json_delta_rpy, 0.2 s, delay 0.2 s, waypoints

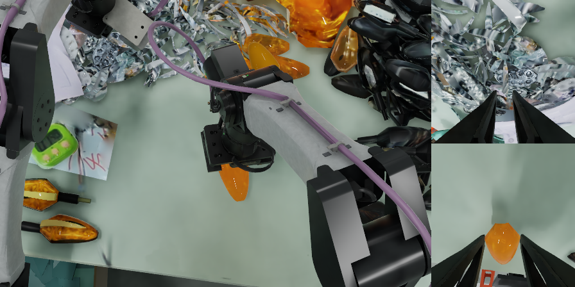R 286 -69 43, -2 -1 -100, 30 -95 0, 54. L 493 186 63, 13 -2 -99, -93 35 -13, 25. Camera 4 -3 839, 36 -4 -93, 13 -99 9

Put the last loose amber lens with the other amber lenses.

{"right": {"position": {"x": 50.9, "y": -3.5, "z": 40.0}, "rotation": {"roll": -0.2, "pitch": -0.7, "yaw": 0.3}, "grip": 0.48}, "left": {"position": {"x": -22.3, "y": 1.1, "z": 66.0}, "rotation": {"roll": 0.0, "pitch": 0.0, "yaw": -0.7}}}
